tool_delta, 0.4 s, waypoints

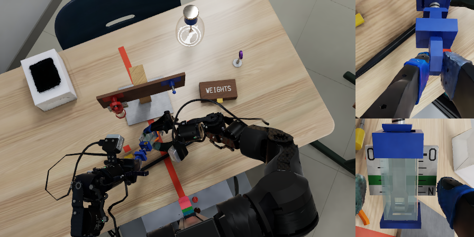R -79 1021 184, -95 30 -12, -31 -74 59, 51. L -108 975 110, 46 81 37, 89 -45 -10, 8. Camera 1105, 0 97 23, 100 0 0

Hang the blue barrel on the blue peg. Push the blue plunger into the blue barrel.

R499500499500500500486 L504500506500500500492
